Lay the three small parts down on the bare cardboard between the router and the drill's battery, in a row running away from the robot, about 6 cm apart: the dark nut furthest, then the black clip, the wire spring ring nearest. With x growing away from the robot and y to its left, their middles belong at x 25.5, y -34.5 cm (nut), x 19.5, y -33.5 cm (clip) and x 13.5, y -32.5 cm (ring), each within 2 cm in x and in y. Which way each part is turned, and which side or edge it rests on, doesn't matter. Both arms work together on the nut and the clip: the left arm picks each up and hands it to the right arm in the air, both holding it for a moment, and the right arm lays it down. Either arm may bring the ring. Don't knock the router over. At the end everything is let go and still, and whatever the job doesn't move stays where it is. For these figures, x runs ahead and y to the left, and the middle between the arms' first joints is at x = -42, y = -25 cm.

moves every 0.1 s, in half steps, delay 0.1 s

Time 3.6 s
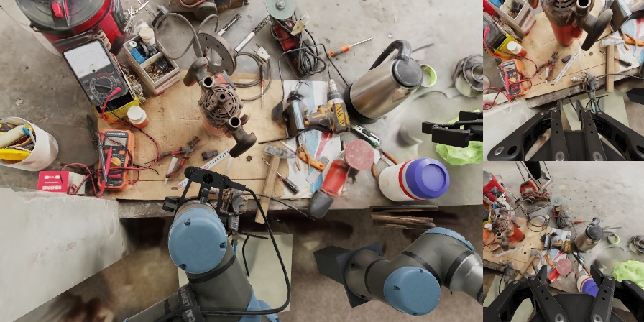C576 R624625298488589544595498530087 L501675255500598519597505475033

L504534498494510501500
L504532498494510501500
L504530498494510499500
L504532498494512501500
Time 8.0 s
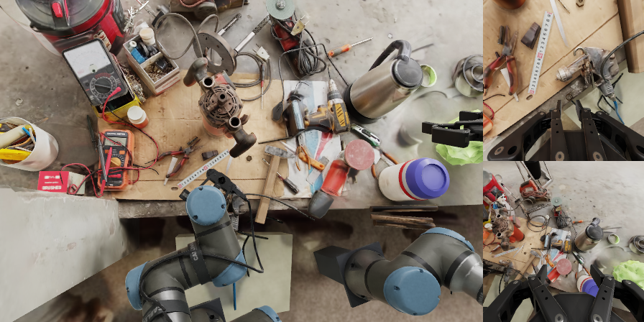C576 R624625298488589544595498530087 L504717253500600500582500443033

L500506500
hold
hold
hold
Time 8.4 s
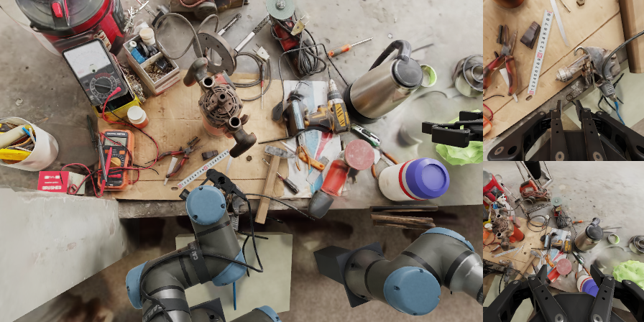C576 R624625298488589544595498530087 L504718253500600500582500443033

hold
L502514500
L508536501500496500500
L512546501500492500500
L510530501500494500500
L504510500
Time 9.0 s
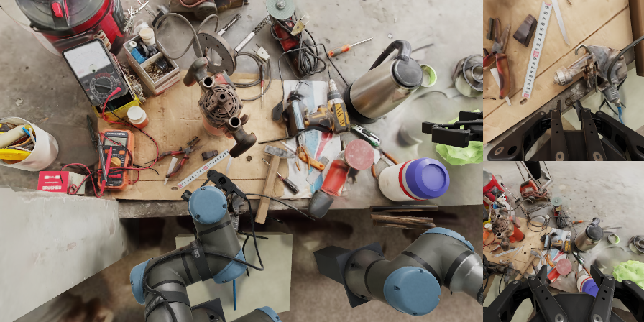C576 R624625298488589544595498530087 L506723253500600500584500445033

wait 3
L500502502
L500504502
hold
L500502500
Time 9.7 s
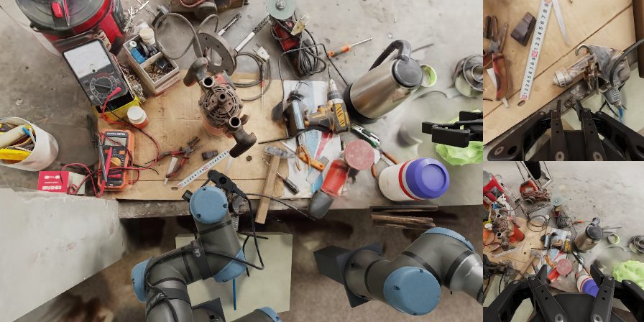C576 R624625298488589544595498530087 L506724254500600500584500445033

L500504500
hold
L500504500
L500504500
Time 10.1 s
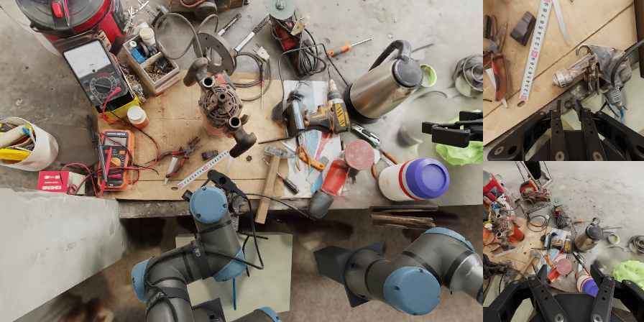C576 R624625298488589544595498530087 L506725254500600500584500445033

L500504500
L500504500
L500504500
L500506500
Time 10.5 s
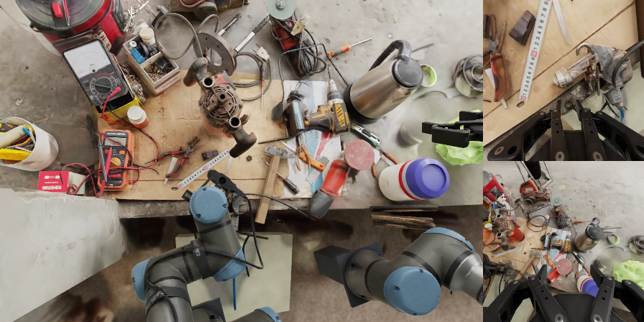C576 R624625298488589544595498530087 L506725254500600500584500445033

L500506500
L500504498
L500504498
L500504500
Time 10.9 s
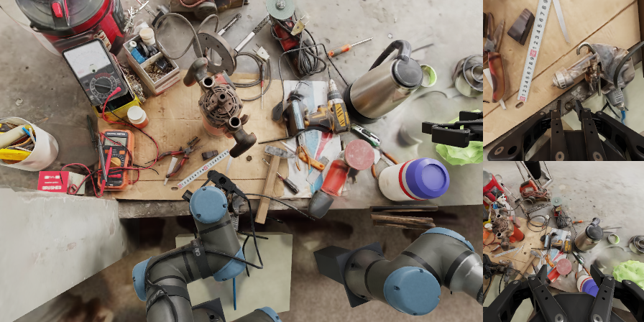C576 R624625298488589544595498530087 L506726253500600500584500445033

L500504502
L500504500
L500504500
L500506500
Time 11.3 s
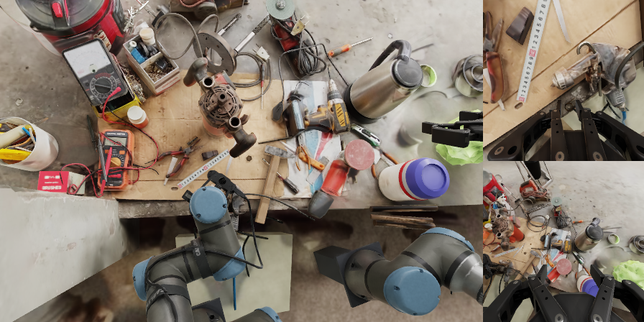C576 R624625298488589544595498530087 L506727254500600500584500445033

L500506500
L500504500
L500504500
L500506500
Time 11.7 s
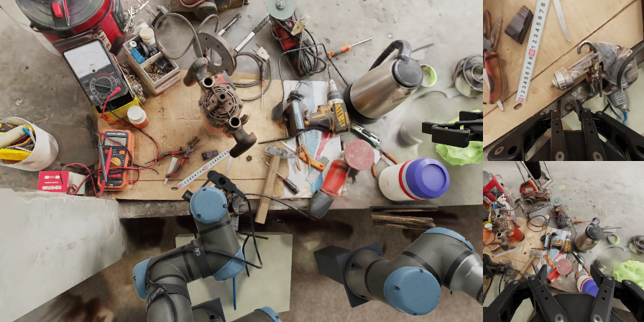C576 R624625298488589544595498530087 L506727254500600500584500445033

L500500500
L500500500
hold
L500498502
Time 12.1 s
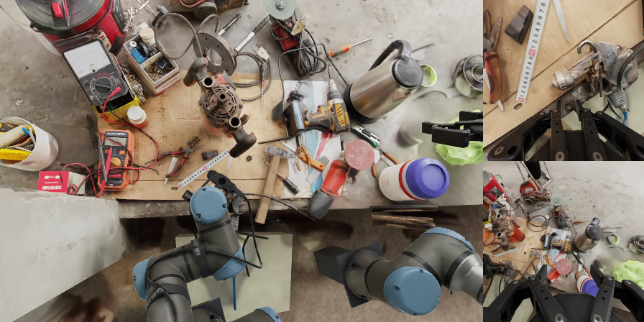C576 R624625298488589544595498530087 L506727254500600500584500445033

hold
L500500504
L500496502
hold
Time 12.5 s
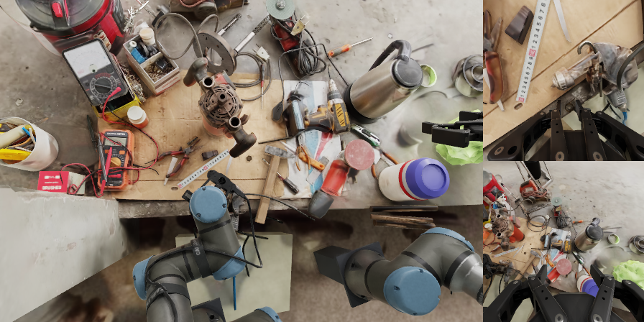C576 R624625298488589544595498530087 L506727254500600500584500445033

hold
hold
hold
L500500500502500500467
